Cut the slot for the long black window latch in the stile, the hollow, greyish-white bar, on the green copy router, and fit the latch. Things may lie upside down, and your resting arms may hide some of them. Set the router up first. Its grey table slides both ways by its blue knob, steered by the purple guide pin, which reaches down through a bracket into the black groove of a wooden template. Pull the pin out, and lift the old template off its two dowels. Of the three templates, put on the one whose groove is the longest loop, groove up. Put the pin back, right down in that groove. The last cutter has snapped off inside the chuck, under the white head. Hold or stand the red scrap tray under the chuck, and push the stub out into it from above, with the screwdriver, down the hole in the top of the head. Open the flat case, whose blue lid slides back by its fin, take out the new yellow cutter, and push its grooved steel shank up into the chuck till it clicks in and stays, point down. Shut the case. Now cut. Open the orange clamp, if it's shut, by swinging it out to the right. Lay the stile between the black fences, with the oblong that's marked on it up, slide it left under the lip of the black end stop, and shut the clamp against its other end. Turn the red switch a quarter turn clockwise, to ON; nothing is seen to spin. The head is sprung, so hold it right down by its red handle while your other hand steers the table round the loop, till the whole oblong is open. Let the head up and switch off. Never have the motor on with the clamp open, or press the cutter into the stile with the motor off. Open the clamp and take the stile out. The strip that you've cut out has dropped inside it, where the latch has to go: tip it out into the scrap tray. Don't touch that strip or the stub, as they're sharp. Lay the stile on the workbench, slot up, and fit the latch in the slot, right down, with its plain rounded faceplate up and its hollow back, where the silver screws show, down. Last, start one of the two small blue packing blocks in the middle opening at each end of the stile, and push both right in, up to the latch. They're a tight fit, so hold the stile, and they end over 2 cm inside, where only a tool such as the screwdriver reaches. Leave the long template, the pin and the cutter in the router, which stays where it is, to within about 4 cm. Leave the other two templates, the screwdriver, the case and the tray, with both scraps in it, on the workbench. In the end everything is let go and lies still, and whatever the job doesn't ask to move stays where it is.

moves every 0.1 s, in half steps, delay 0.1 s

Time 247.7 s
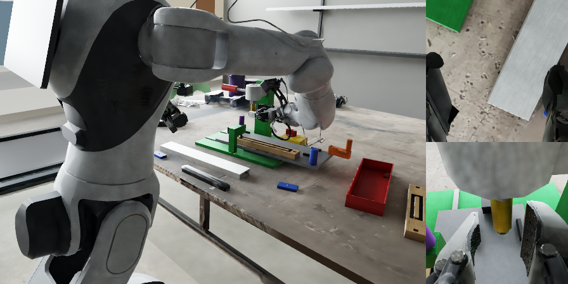C521 R538577530429519568569502572035e557518430 L479591523561577482473499404074e411467549

L520500429504556493500
L520500427504558493500
L513500458501534496500
L505500487500508500500e503506503
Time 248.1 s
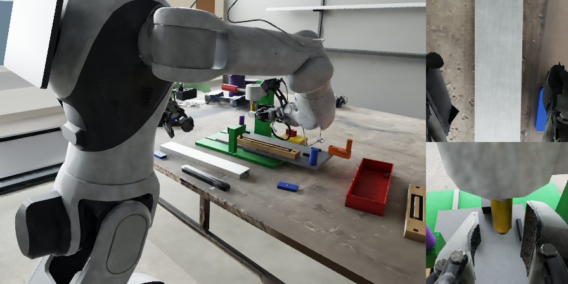C521 R538577530429519568569502572035e557518430 L483590508553575460437504423074e421467548

Le491504504
L503498497
L501498496
hold
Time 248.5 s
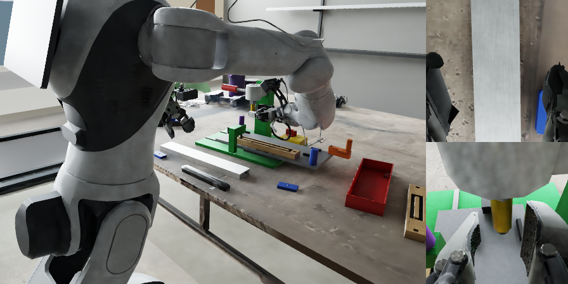C521 R538577530429519568569502572035e557518430 L484590507553575461437504423074e423469548

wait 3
L518518486
L536536472
L540544465
L540544465
L532546471498498500500e537558509
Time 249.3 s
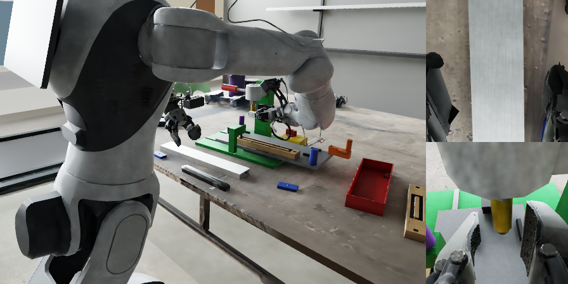C521 R538577530429519568569502572035e557518430 L490597503553575461437504423074e429475550

L522548477e529558509
L509540488
L503530497
L502516500500500500460
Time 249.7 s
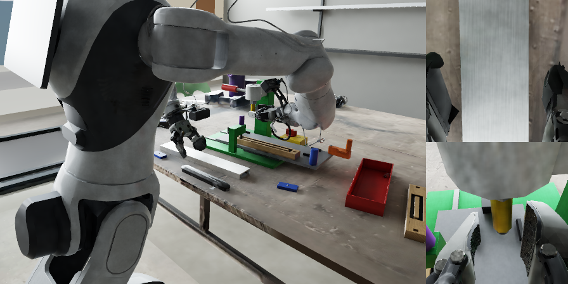C521 R538577530429519568569502572035e557518430 L494605499553575461438503422074e435484551

L502506499500500500460
L502500499500500498460
L500500500500500498460
L500500500500500500460
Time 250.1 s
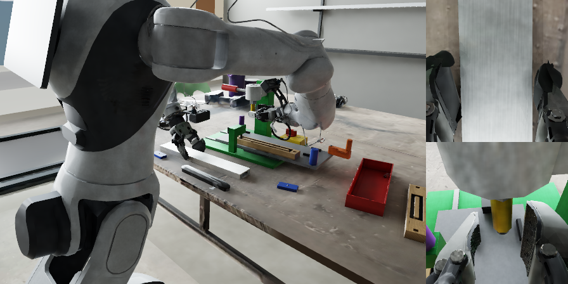C521 R538577530429519568569502572035e557518429 L494606499554575461438504422060e436485551

L500500500500500500460
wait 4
R523492473 L502460499498498501490
R546484448502500499500 L504420499495496505490
R532460432515506491540 L518408500485490509490
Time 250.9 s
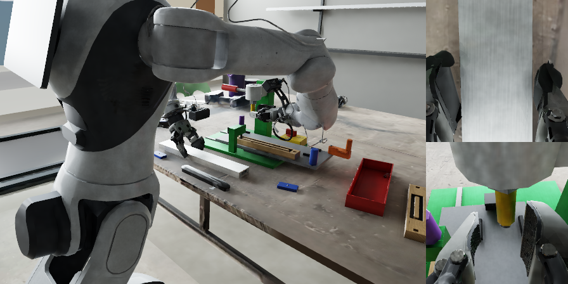C521 R543576525429519568569501572035e559515424 L493600499552576460439500421060e433481551

R498440425524508487540 L527418501478484513490e446462501
R470422422530506487532 L531430501474480514490e453480505
R459418424533506484514 L533436500471480516490
R462432437528506488505 L531446501478482515490
